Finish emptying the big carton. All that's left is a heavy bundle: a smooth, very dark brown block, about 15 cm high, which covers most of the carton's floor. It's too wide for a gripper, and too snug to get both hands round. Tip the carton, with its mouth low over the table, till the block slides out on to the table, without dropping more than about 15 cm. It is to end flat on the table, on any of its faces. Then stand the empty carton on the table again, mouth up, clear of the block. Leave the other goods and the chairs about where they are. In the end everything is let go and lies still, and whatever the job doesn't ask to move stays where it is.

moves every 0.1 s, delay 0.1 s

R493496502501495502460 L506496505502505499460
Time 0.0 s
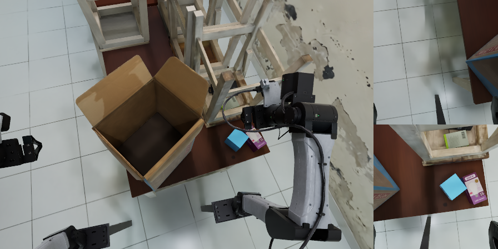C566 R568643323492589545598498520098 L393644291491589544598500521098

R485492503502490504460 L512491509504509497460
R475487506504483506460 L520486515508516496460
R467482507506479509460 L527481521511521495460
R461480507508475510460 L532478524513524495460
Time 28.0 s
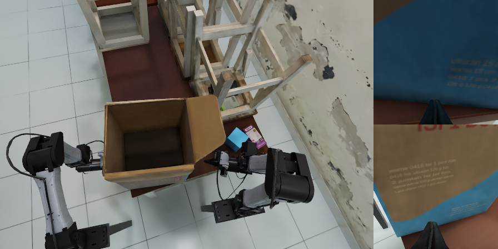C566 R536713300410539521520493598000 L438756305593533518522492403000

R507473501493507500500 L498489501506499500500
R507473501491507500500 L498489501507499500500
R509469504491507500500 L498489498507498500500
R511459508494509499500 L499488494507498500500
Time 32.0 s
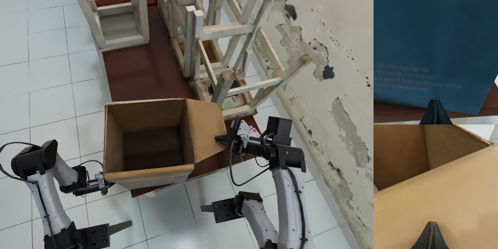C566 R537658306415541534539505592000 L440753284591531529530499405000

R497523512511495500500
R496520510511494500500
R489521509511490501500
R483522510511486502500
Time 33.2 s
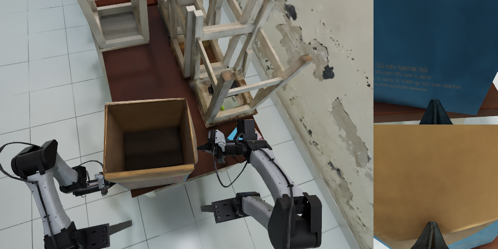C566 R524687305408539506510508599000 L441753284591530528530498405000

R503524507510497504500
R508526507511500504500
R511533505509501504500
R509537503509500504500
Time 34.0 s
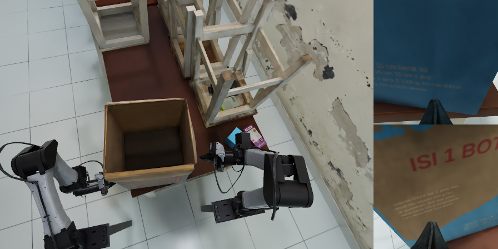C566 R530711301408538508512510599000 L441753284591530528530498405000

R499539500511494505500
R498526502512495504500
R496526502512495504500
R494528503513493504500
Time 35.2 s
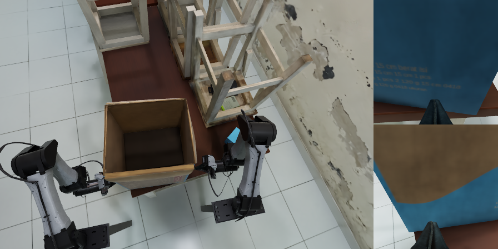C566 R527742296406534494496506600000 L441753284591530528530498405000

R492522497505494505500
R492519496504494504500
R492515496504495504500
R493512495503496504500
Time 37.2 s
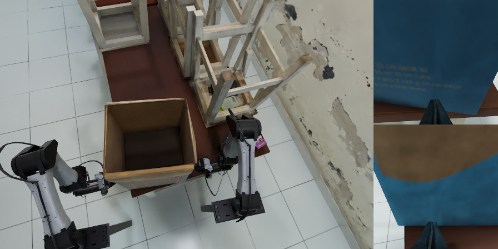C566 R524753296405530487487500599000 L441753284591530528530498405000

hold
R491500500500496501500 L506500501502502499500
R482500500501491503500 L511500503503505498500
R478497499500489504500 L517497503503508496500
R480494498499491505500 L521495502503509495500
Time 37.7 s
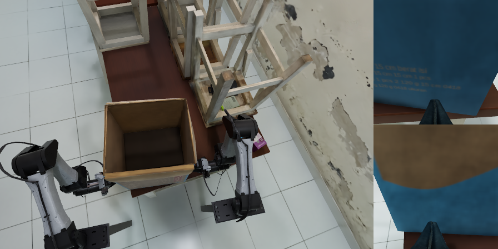C566 R519753296406528480478496597000 L442753285592530526528500404000

R486487495495495507500 L522488495500507490500
R489481492493497510500 L521482487496505486500
R500500500500500500500 L500500500500500500500
R500500500 L500500500
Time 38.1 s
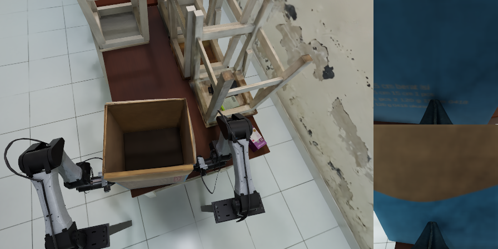C566 R517753296407527477475496597000 L444753286593529523523501403000

hold
R499500502
R496498500499499501500 L505499496501502499500
R494497498498498501500 L509499492500503497500
R492492497497498504500 L511494491499503494500
R490486495496497507500 L513489491499503491500
R488480495495497510500 L516484489499503487500
R486475493494497513500 L518479488498503484500
R484470493494497516500 L520474487498503481500
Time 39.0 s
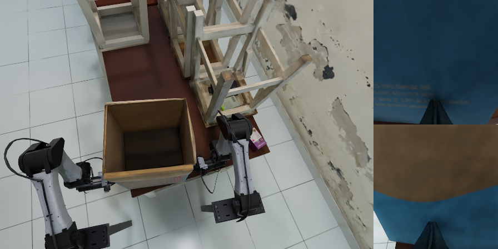C566 R517753296407527477475497597000 L444753286593529523523502403000

R483465493494497519500 L522469486497503478500
R482456494491497520500 L523461486495502476500
R481448496489498521500 L524453487492502474500
R482443494486498520500 L524448485489502474500
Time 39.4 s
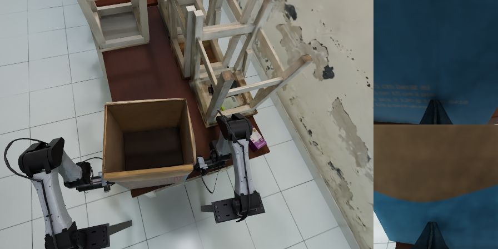C566 R517753296406527477475498597000 L444753286593529523523501403000

R482438492484498519500 L525443483487501474500
R484436489482498517500 L526440479485501473500
R485436485481498516500 L528440475482501473500
R486437483480499515500 L528442473481501473500
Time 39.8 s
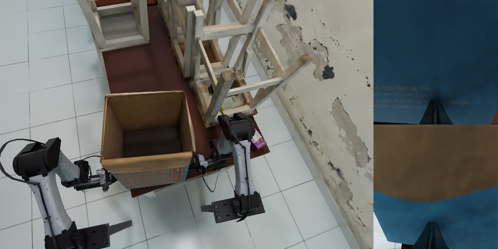C566 R517747296406525476477506597000 L444746287593529523525496403000

R487437482480499515500 L529442472480502472500
R487437483481500515500 L529441472481502472500
R487437485481500515500 L529441473481502473500
R488437486482500515500 L529441471481501473500
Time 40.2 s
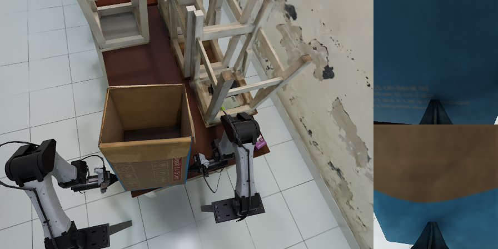C566 R517740293406525476480518596000 L444739285593529523527487405000

R489438486483500516500 L529441470481501473500
R490439486483501515500 L529442468481501473500
R491440485483502515500 L530443467482502473500
R492440484483503514500 L530443466482502473500
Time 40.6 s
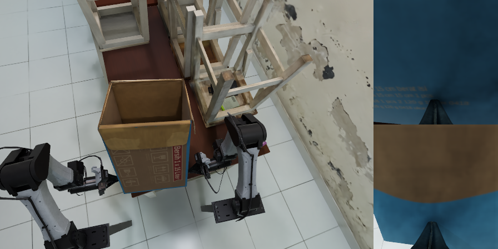C566 R518732290406524476483528594000 L445732282593529524531478408000

R492441484483503514500 L530443466482502473500
R493442484483503514500 L530444465482502472500
R493444486485503515500 L529446464482503473500
R493446487486503515500 L529447464483504473500
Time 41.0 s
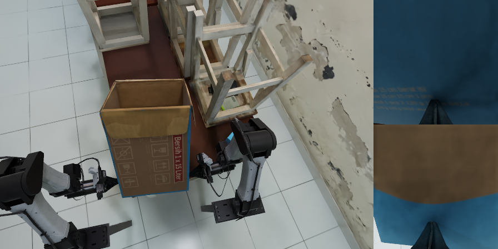C566 R519724285406524478490542590000 L446724278592529526535466413000

R494447487486503515500 L529448464483504473500
R495449488486503514500 L528449463482504473500
R495451489486503514500 L528451462481504473500
R494457496487504513500 L526457469481503474500
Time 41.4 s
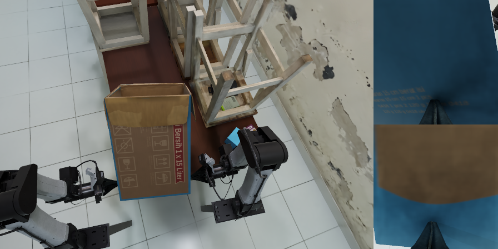C566 R520717281405523481496553585000 L447717275592529528538458418000

R493463502487504511500 L524462476480503476500
R490469518488505508500 L520469492481502478500
R488475530489505506500 L517474506482501480500
R487478535487505506500 L516477513481502479500
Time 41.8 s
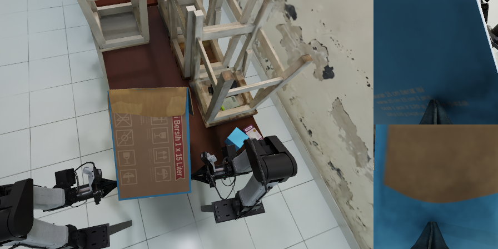C566 R520713284403521487505566575000 L447713278590528534544444430000

R486482537487504505500 L516479514481503479500
R485484536488502506500 L517482511481506478500
R484485535489501506500 L519483510483508478500
R484488530490500506500 L520485506484510479500
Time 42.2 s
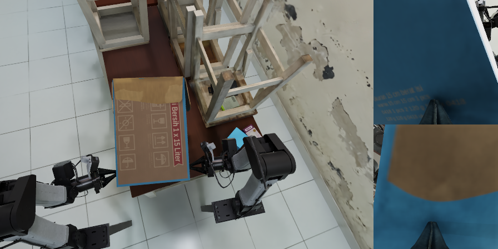C566 R518711296402517492508577563000 L445711289589525539545431443000

R484489524490498505500 L522487501485512479500
R484491517491497505500 L524489497486513480500
R484491512491495505500 L525491495488514481500
R484492506492494506500 L526491492491516482500
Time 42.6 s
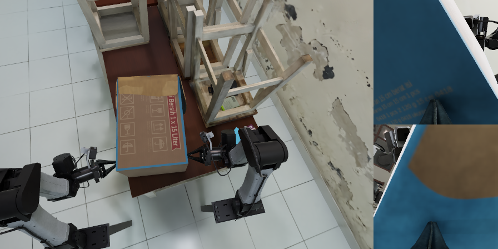C566 R516711305401514495509584553000 L444711296589520542539420455000

R500500500500500500500 L500500500500500500500
R500500500500500500500 L500500500500500500500
R501499494 L502499494502500503500
R500497497 L502499494502501502500
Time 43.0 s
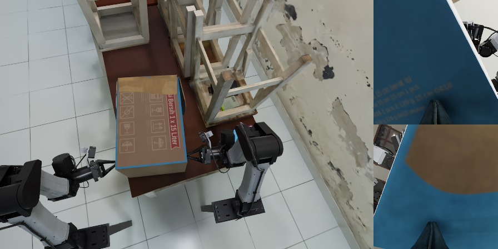C566 R515711305401511492506588548000 L443711296589519542537416460000

R500497497 L502500495503501502500
R500496499503500499500 L502500496503501502500
R500495500504501500500 L503500497504502502500
R500495501504501500500 L503500497504502502500
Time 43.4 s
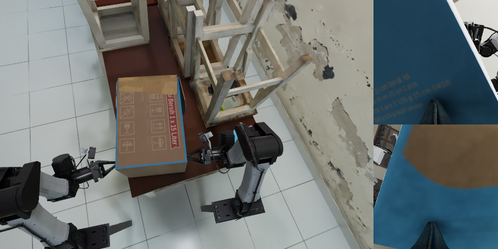C566 R516712303401511492506589545000 L443711295589520542537416460000

R499494502505501500500 L503500497504502502500
R499494505505501500500 L502499498503501501500
R499494505505501500500 L502499498
R499495505505501500500
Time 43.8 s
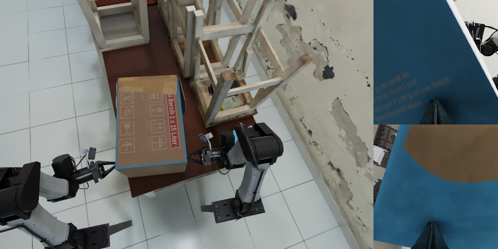C566 R516711303401511492506588546000 L443712295589520542538417459000

R499497504504500500500
R500499503 L501498500
R500500503
R500500503
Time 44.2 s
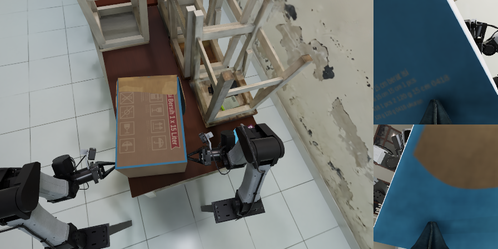C566 R515710303401511493506587549000 L443712294588521542539418459000

R500502502
R500502502
R500502501
R500502501
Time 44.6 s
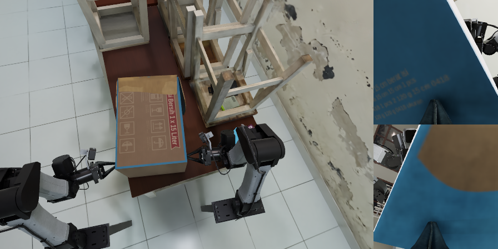C566 R515710303401511492506586550000 L443712294588521542539418459000

R500502501
R504505503501503499500 L496502500502499501500
R509508504503506498500 L492505499504497502500
R509514505507507497500 L491512498507496504500
R509521505511507496500 L491518497508497506500
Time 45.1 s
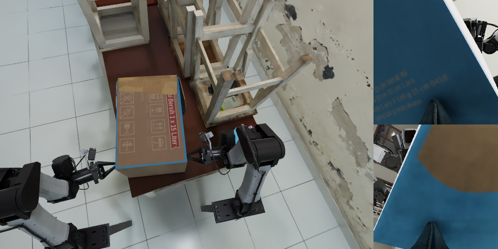C566 R516710304401512494507584553000 L443711294588520543540420455000

R508526503512506495500 L490525499508496507500
R508528502512506495500 L489526501509495508500
R507528503514506494500 L489528501510496509500
R506529503515505494500 L490529503511496511500
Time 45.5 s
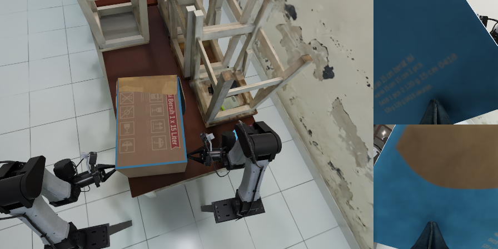C566 R517717306401516499512577562000 L443717292588520543542425449000

R505529503516504494500 L489529505512496512500
R504527503516504494500 L489530506512495512500
R504521503513503495500 L489525507509495510500
R503518504513503496500 L489522509508495510500
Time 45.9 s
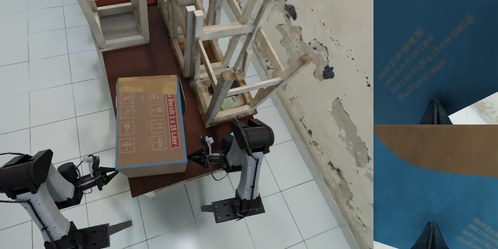C566 R518724306402521504517568571000 L443724290587521544546434441000

R503516504511502496500 L489519510508495510500
R503517503510502496500 L489521509506495509500
R502516502508502496500 L490523507504495508500
R502516501507502496500 L491522507504495508500
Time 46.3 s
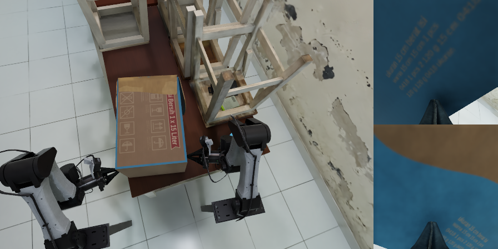C566 R518727308403523507520559578000 L443726291586522546549442435000

R502517499507502497500 L491522506504495508500
R501516499507501497500 L491521506503496507500
R502513499505501497500 L492518506501496506500
R501508499503501498500 L492515506500495505500
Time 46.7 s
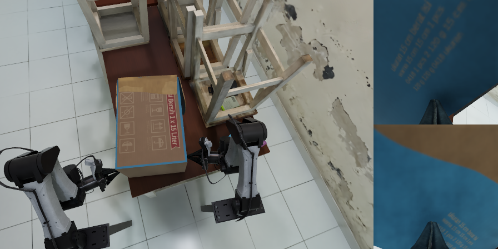C566 R518730309404525509521554582000 L442729292586522547551447432000

R502506498 L492515504498495504500
R502506497 L492515503497495504500
R502506497 L493515503497495503500
R502506497 L493514503496495503500
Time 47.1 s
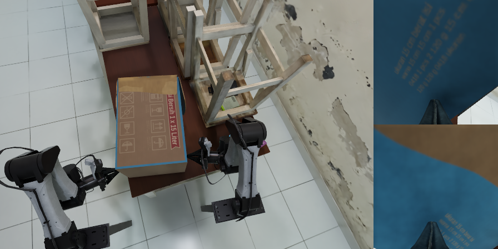C566 R518730309404525509522552583000 L442729292585523547552449431000

R502506497 L493512502496495502500
R502504497 L494507503498496502500
R501502498 L496505502498498501500
L498503501
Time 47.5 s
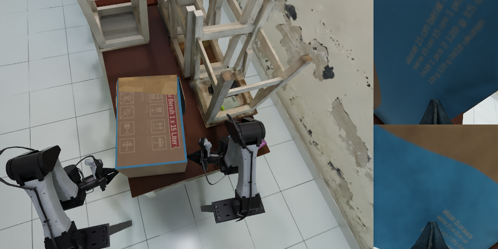C566 R518732309404526510522551583000 L441732293583526550556449435000

hold
L500500498
L501500498
L501499498
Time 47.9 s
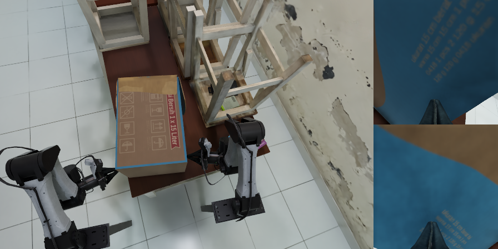C566 R518732309404526510522551583000 L440733293582527550556449435000

L501498499
L501498500
L500498501
L500498501
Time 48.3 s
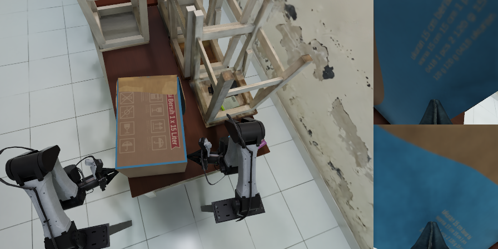C566 R518732309404526510522551583000 L441733292583527550556448436000

L500497500
R495502503497498501500 L504496507501502498500
R490504506496496503500 L507495514501503496500
R488503503495495503500 L510494512501505495500
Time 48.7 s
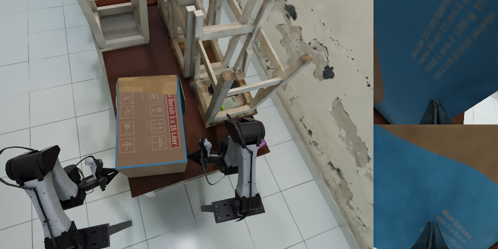C566 R517732310404526510522551583000 L440733294583527550556448436000

R487501498495493503500 L514493506500506495500
R489495490496492504500 L516492496500508494500
R490492487497491505500 L516490493501509494500
R489489484497489507500 L515487492503510493500
